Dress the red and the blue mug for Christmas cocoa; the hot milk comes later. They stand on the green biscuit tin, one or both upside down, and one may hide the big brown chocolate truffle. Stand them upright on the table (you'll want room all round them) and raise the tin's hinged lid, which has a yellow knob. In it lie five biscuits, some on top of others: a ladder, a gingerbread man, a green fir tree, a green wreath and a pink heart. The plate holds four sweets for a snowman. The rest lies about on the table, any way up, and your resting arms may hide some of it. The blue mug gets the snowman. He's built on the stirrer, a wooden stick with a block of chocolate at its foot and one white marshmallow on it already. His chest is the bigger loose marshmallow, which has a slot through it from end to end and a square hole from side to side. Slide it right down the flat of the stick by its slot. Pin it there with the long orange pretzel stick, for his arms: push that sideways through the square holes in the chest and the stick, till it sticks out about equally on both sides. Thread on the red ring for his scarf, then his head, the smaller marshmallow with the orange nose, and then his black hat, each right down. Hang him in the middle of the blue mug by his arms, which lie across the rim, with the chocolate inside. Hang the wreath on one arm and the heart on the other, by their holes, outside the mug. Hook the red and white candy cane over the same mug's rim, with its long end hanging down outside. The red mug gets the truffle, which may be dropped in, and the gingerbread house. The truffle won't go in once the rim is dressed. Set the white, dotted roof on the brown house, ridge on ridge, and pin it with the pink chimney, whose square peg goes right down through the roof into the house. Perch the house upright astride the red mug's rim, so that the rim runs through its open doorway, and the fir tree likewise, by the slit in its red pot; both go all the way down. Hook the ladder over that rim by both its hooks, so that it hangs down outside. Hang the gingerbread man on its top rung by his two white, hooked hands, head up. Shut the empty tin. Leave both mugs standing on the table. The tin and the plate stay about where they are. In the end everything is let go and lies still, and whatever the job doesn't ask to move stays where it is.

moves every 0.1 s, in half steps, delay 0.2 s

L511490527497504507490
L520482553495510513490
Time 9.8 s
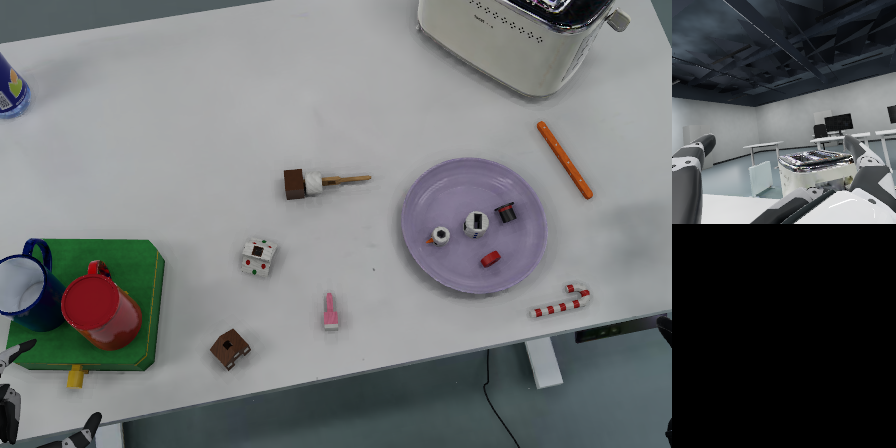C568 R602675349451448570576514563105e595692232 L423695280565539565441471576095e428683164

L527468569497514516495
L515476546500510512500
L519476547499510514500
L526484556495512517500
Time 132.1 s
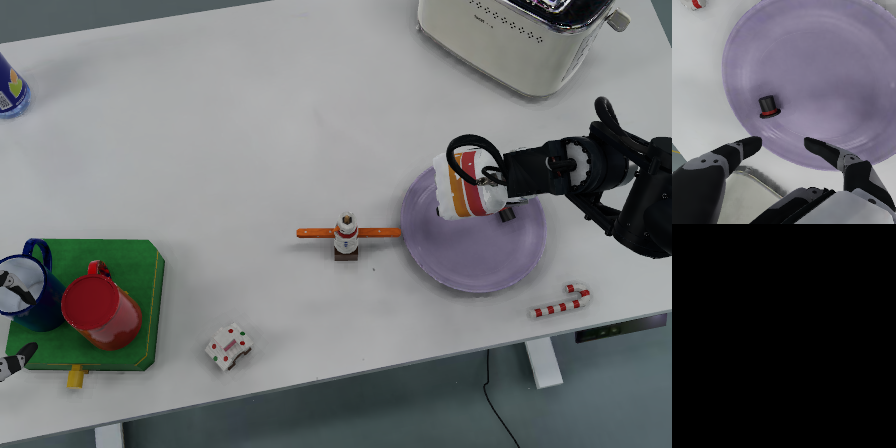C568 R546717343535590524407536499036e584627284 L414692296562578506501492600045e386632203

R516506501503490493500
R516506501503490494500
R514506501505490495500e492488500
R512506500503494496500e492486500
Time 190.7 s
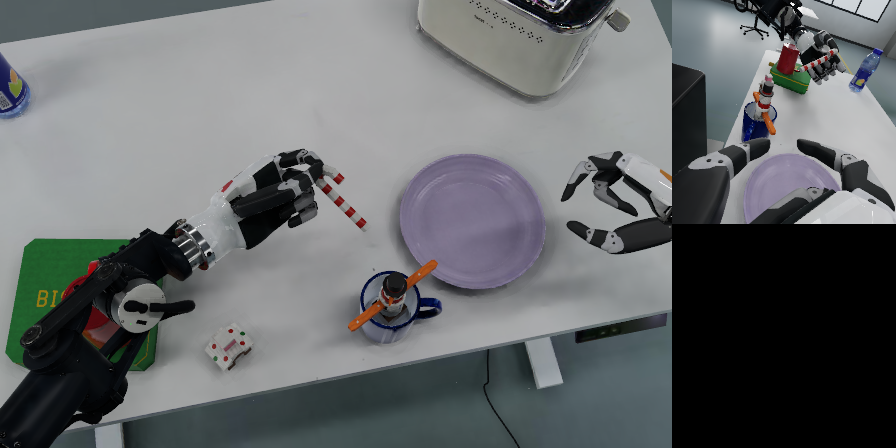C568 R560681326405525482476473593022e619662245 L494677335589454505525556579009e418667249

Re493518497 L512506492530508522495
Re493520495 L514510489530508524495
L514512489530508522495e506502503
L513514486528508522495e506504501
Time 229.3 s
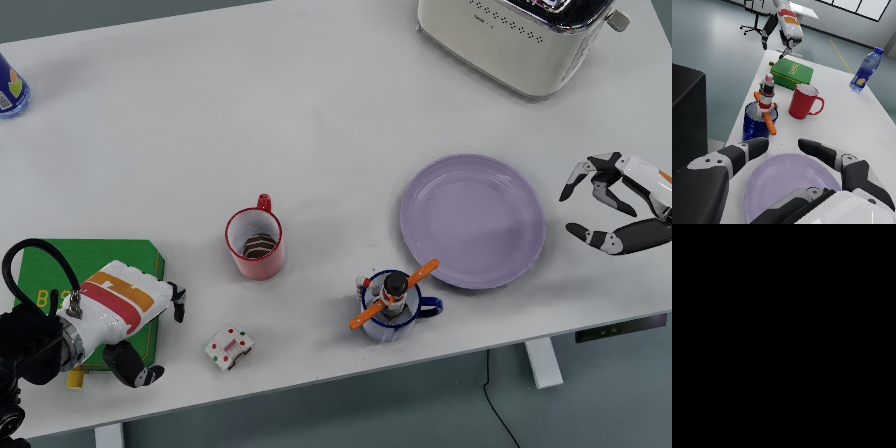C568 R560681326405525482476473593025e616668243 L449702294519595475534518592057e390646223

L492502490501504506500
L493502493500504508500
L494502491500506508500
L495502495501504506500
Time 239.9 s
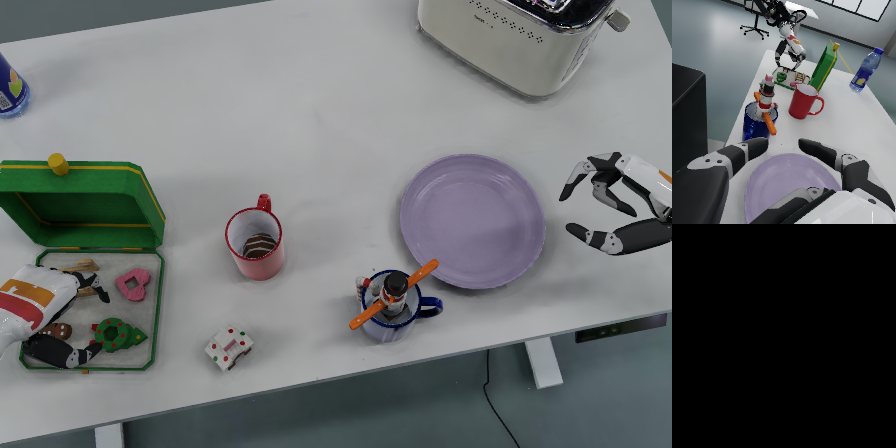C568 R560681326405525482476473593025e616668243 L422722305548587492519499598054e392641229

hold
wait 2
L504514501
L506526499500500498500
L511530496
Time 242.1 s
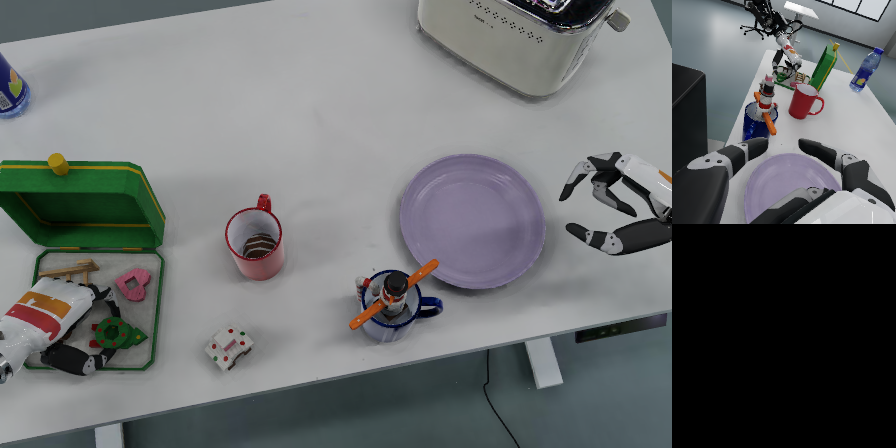C568 R560681326405525482476473593025e616668243 L424732304548587491519500598041e393649230

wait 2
L500478500
L500454500
R471500494499496496507 L510442502505500497490
R441500488495490495507 L522444504507502493490
R426498483493486497506 L530450504507502493490
R449498488496490497500 L518466503505500497490
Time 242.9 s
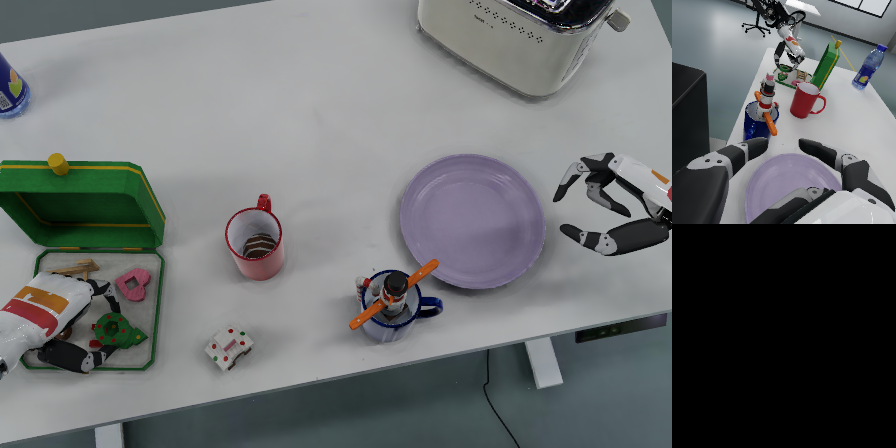C568 R557682325406526481474475593026e616668244 L427724303550586491520498598041e391644228

R455496489498492498509 L532468502507500493490
R449498490494492497509 L548466503513502488490
R440496486494490497507 L563462502513504486490
R441496487497488495510 L561464502511502488490
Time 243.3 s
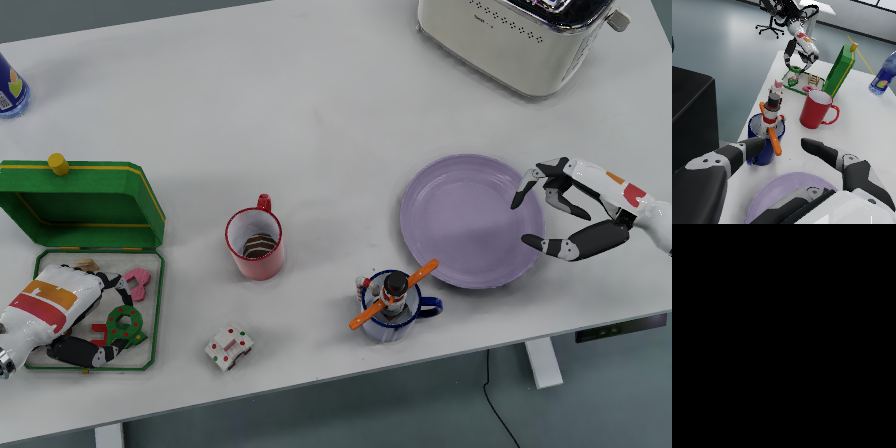C568 R546682323408528474467479592031e614670246 L433717304554584495521492597041e390642226

R441498487496488497509 L561462502513504486490e498512491
R439496488494490497506 L561462502513504486490e499516494
R439498488494490497510e487498526 L560474495509502487490
R440496486496488497509e486494528 L564468498511504486490
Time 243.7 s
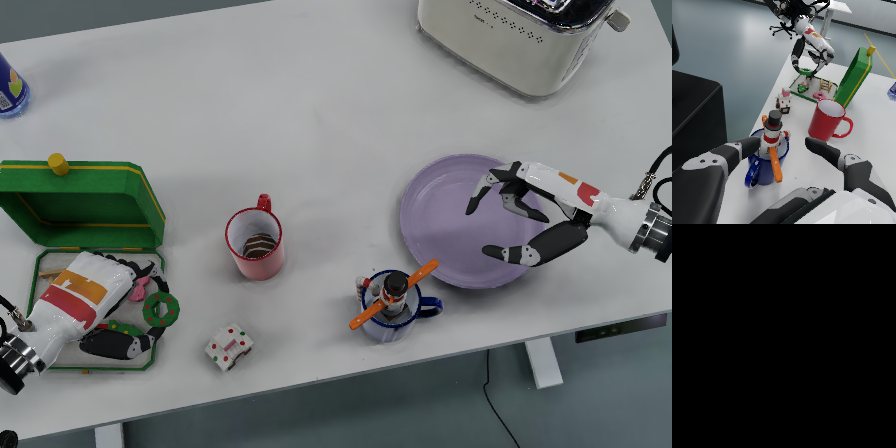C568 R535682321411530466460484590038e611671250 L446708305561579502523480595041e390643226

R443498487497490495506 L565464501513504486490
R437494488495490495507 L565466501511504488490
R431496487495488495507 L565464501511504486490
R430494484494486497505 L565462501513504486490e507530505
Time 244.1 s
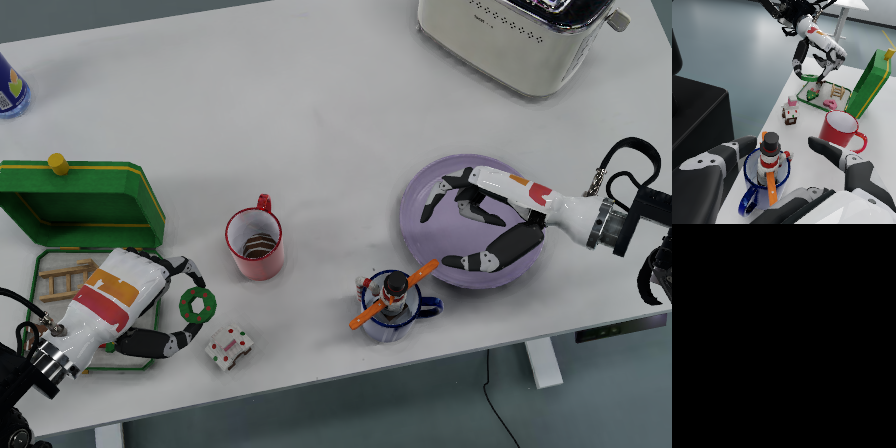C568 R523682318414531459454489588045e608671255 L458702305568573506522471593041e391645227

R430494484494486497506 L565464501513504486490e509536506
R432496485494488497506 L564474494509504485490
R436496485494490497505 L560472497509504487490
R459498492496492497500e481490525 L541480498506504491490
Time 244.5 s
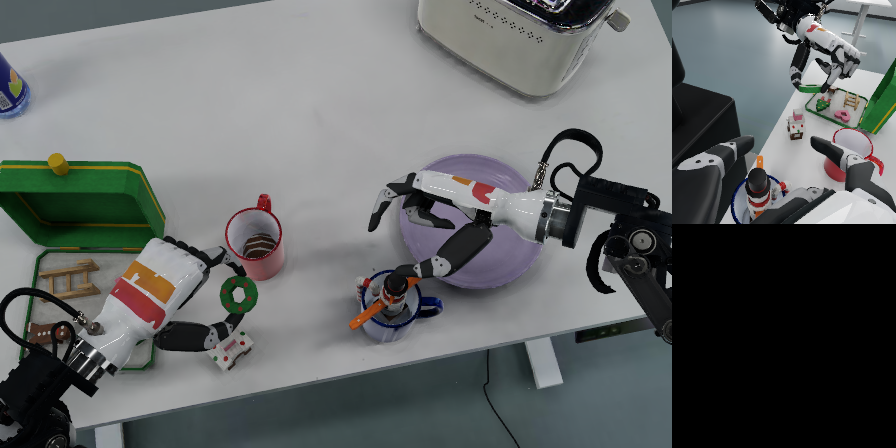C568 R510682315419532451446494584049e601672261 L471694306575566511522460589041e393650228

R471498494498496498509e490488518 L535482501505502493490e508530500
R478502496500498498509 L532480502507502493490e509534496
R479502492500496500507 L530494494501502494490
R481500492 L525494497501502494490
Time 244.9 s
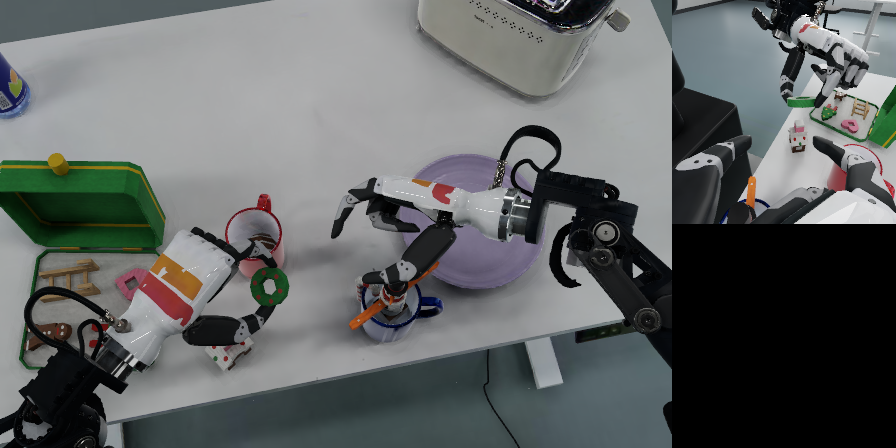C568 R502682313422532446443497582053e597672266 L479688306579560514521453586041e395654230

R485500495 L520490500503502494490
R486500497498498498500 L516492501e507526495
R489500496 L512492500502500498490e506528491
R491500496 L511504496500500498490
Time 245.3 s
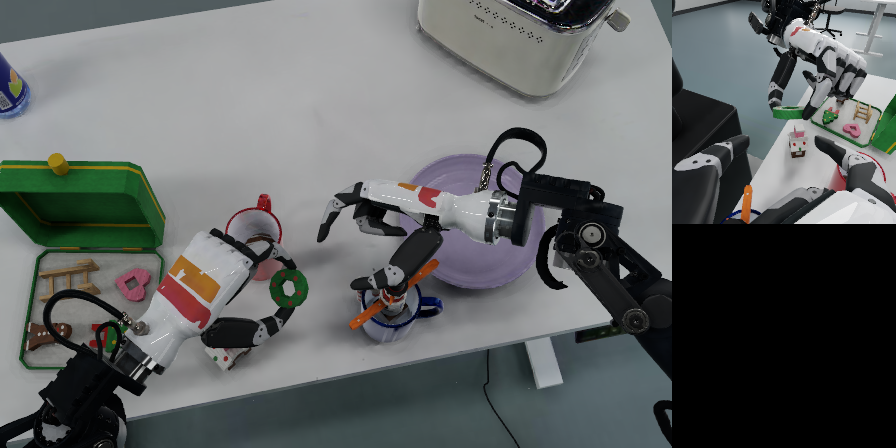C568 R499682312423532445442498581055e595672267 L484686306581557514520451585041e396658231

R493500497 L511500498
R491500496 L510494500501500496490
R491500496 L510494502
R493500497 L506496501e505520493
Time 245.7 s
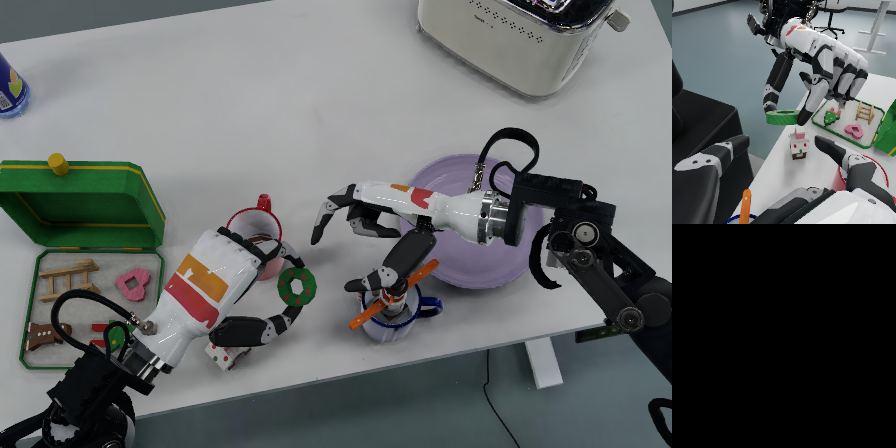C568 R497682312423532445441499581055e594672267 L486685306581556514520450584041e397661230

Re503490507 Le504518491
Re503490507 L501508496
L500504498
hold
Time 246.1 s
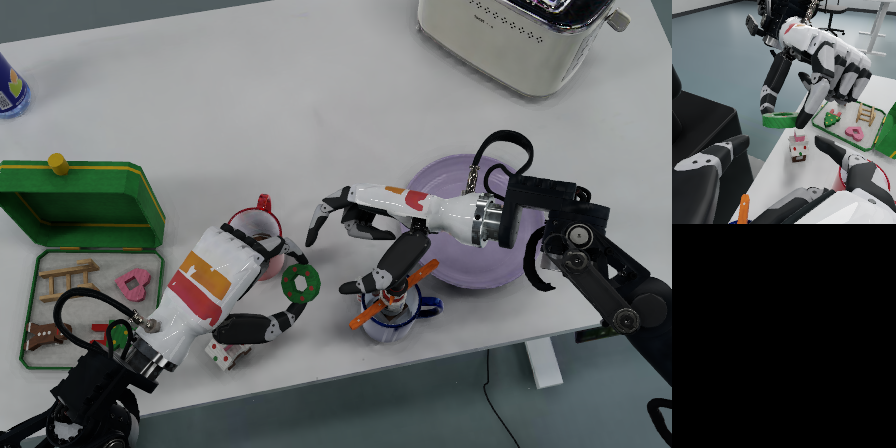C568 R496682311423532444441499581055e594672268 L487684306582555515520449584041e398663230

hold
hold
R489502492498498500500
R480506486
R475508483
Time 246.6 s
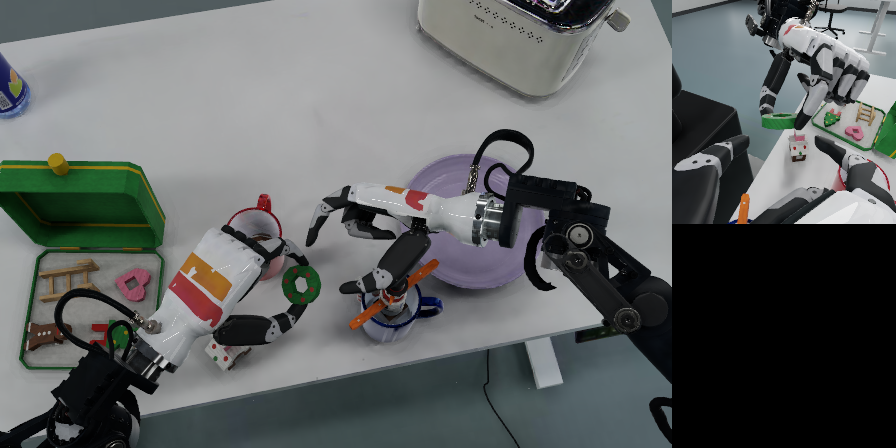C568 R496682311423532444441499581055e594672268 L487685306582555514520449584041e398663229

R480508486498500502500
R484510489
R488510489498500500493
R488508489498500500493
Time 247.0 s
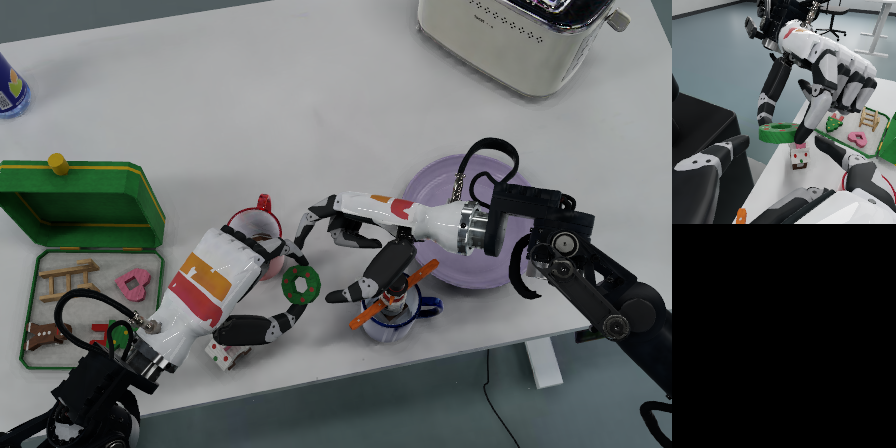C568 R492683309423531444440499580055e593673268 L487685306582555514520449584041e398663229

R488508489
R486508489
R491506492498500500492
R497504495498500500492
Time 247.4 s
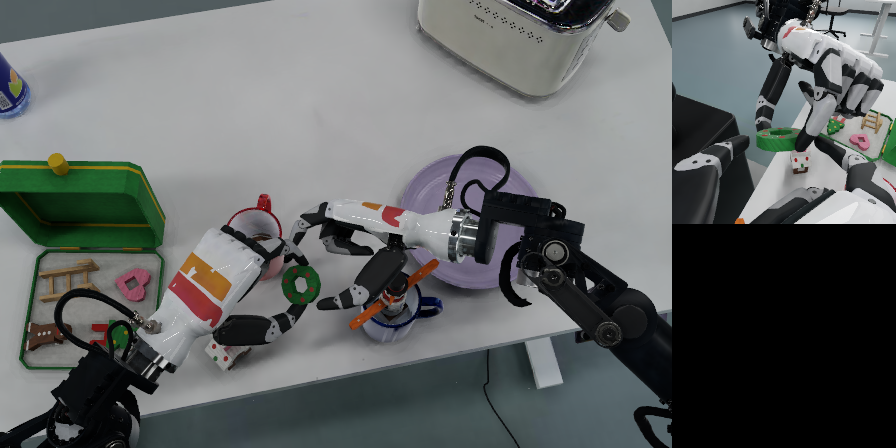C568 R490684307423530444441500581055e592674268 L487685306582555514520449584041e398663229

R500502498500500500460
R498502498500500500460
R498502500500500500464
R500502500500500500464
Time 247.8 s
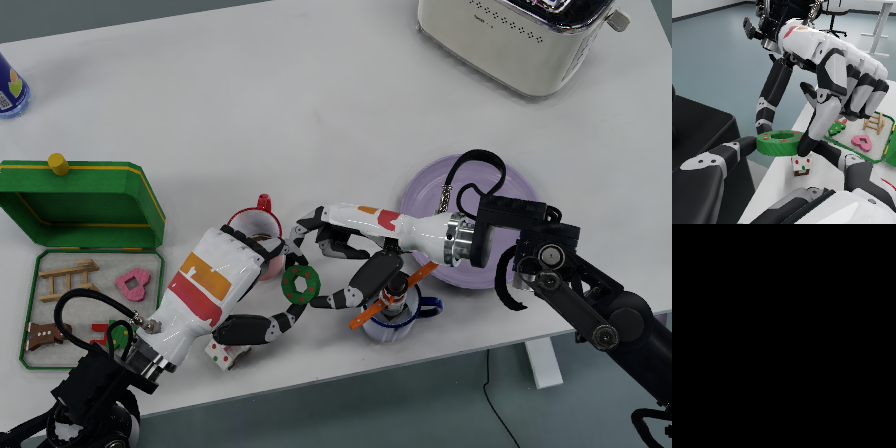C568 R489684306423530443441500580041e591674268 L487685306582555514519449584041e398663229

R500502500500500500464
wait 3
L500500498502500500520
L500500498502500500520
L502500500500500498517
L500502500500500500506
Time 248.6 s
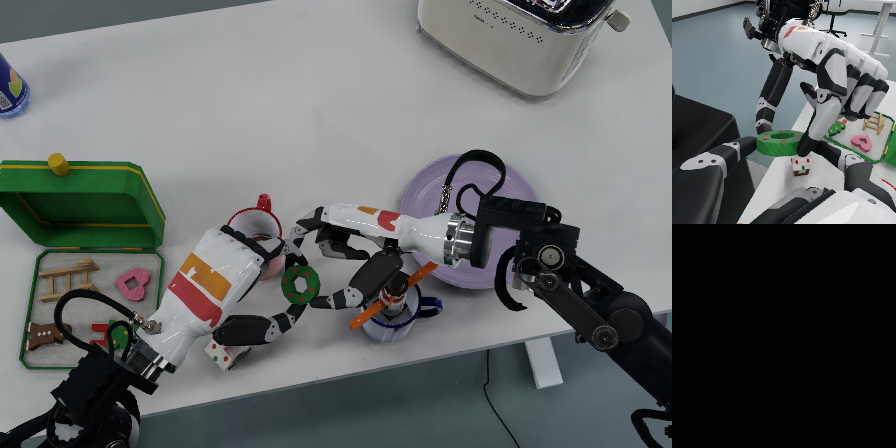C568 R489685306423530443440500580041e591675267 L487685306582555515520449584044e398664229

hold
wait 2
L486492499500500500507
L474482497500500500507
R513488525504500491490 L456478495500498502506
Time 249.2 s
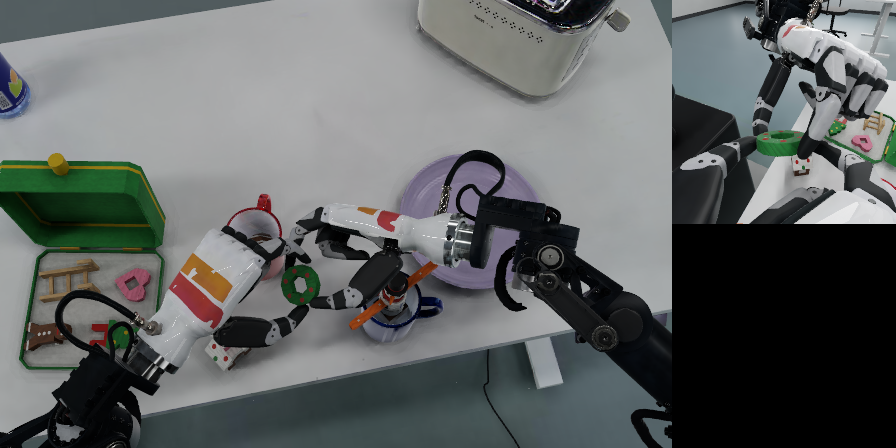C568 R489685306423530443440500580041e591674268 L487684306582555514520449584050e398663229

R527478550508498481490 L444480495497498504500
R532466563512498478490 L438480496497496504500
R532474555514498478490 L435500501495492507500e479478463
R534482547514498480490 L431520507489488512500e484484466
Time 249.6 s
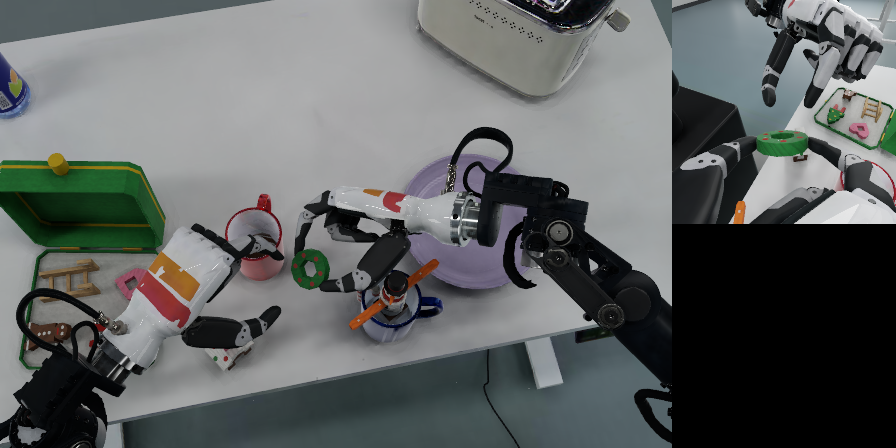C568 R492683312427538443440503580041e591670271 L479680305582556514519450584053e394658225

R536490546512498478490 L429534509485486513500
R524492531509500485490 L452520507490490508500
R524498523509500487490 L452518507492492509500
R532508523510498482490e512456513 L441524509490490510500
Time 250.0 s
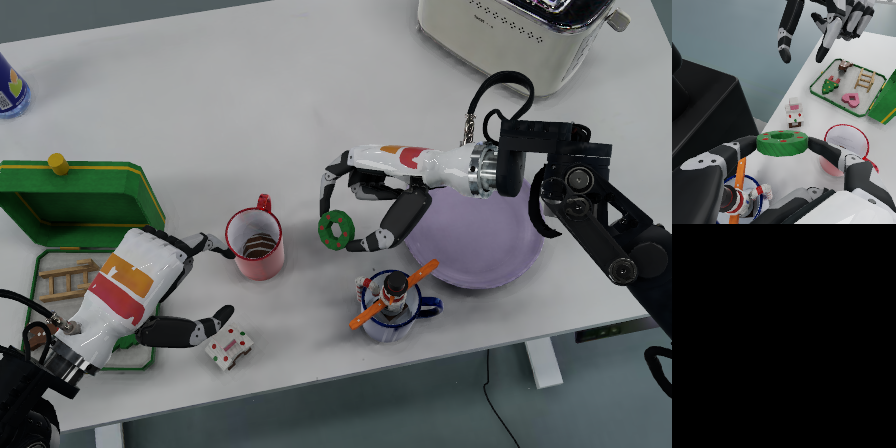C568 R499680321434553446439505579041e590661277 L466683306576562516516457589054e390654219

R539508530510498478490e511448514 L428528512487486514500
R528502524509500485490 L454518507492490509500
R525506517509498487490 L453516509492490509500
R534516515510498482490 L443524509490490510500
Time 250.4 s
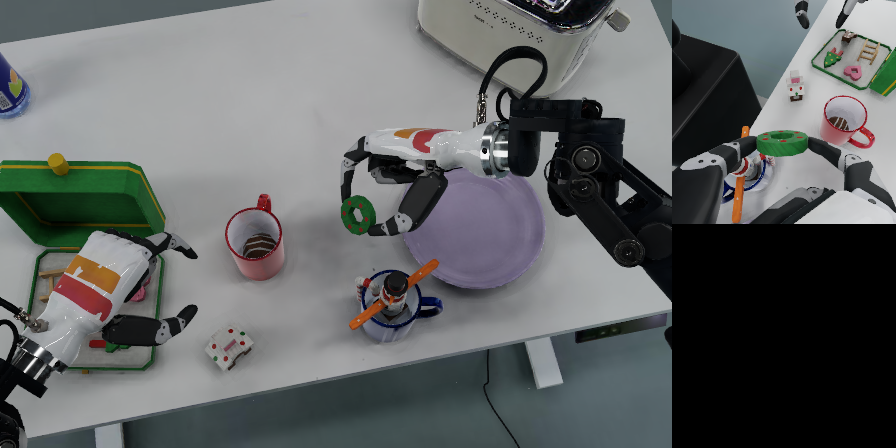C568 R505682326442564449439508579041e592654279 L456688307571569516513465593054e389651216

R541518520510498478490e511462504 L428528512487486512500
R526510513507498487490e511464504 L454516507492492509500
R528512512509500487490 L456516508492492509500
R537524509510498482490 L443524509490490510500
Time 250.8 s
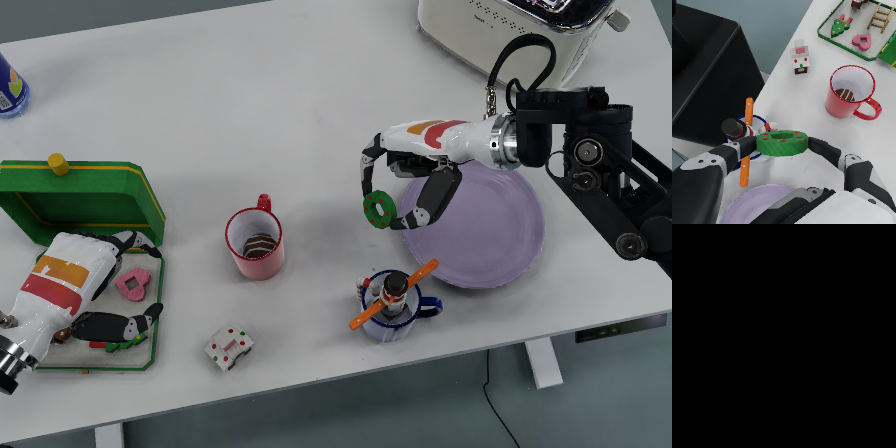C568 R511685329451573452439510579041e593650280 L445693309565574516508472596054e388648214

R543530510512498478490 L431528511487486512500
R526518505507498487490 L454516507492490509500
R527522499507498487490e513476496 L456516508492490509500e501504496
R537536499510498482490e518476493 L443524509488490510500e500506498
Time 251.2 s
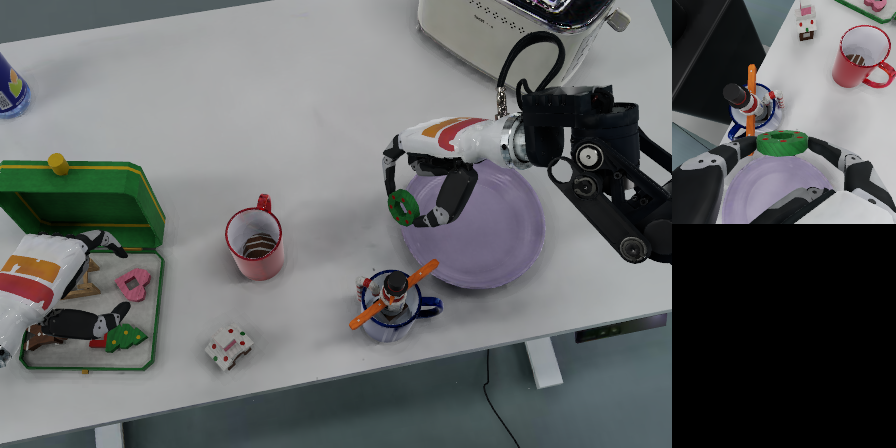C568 R518690331460581457440512579041e595647279 L434697310558580515503479598054e388647214

R547542499510498478490 L433534509486486511500
R529526498507498487490 L458520506492492509500
R526534491506498489490 L460516508492492509500
R533548486507498485490 L445524510488490510500
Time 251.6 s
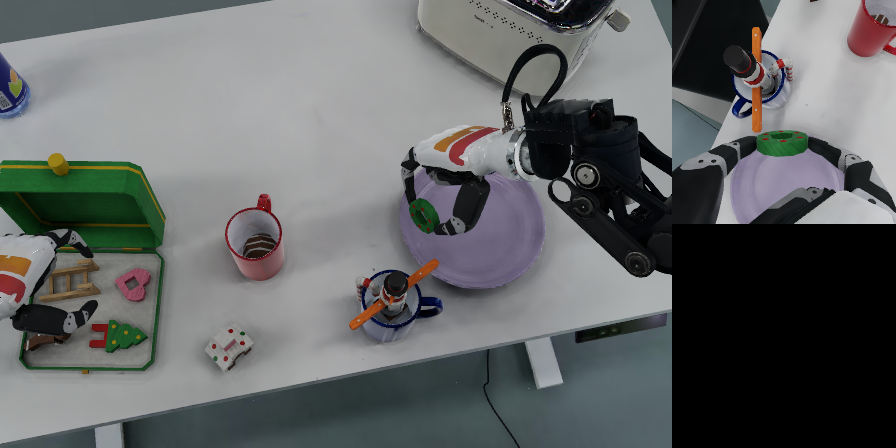C568 R524696331471588462441515579041e598644278 L423702312551585513497487599054e388647214

R540556481507498483490 L437526512490488510500
R527536487504498489490 L460516508495492507500
R513524486502500492490e507492495 L468514506493494507500
R504518489503500494490e504492499 L468514506493494507500
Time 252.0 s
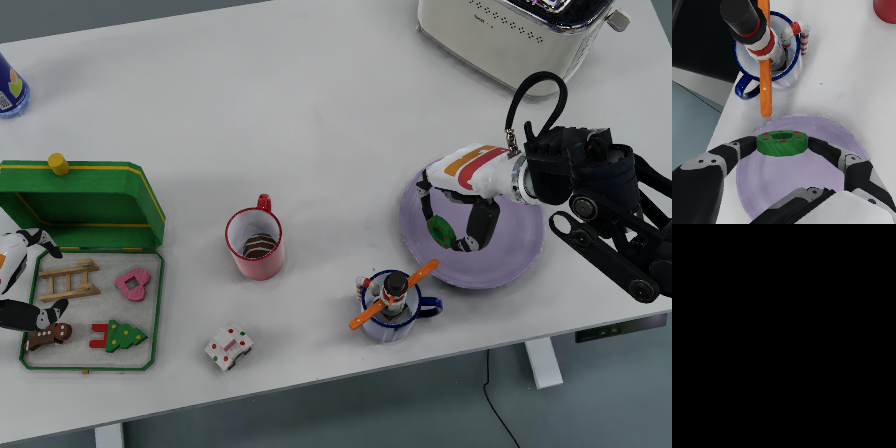C568 R530705329480592466441516579041e601645276 L413707314545589511491493599054e388647215

R502514488503498494490 L468512508495494505500
R502510490 L476510506495496505500
R504510491501500496490 L483508505495496503500
R503508493 L487506506497496504500
